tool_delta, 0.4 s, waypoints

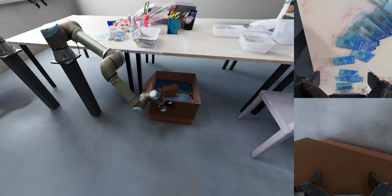R 205 923 738, 52 83 18, -85 52 7, 87. L -969 176 1376, 57 82 -8, 14 0 99, 87. Camera 450, -2 72 69, 100 2 0

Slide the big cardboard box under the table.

R485496500500499499501 L500500500500500500499
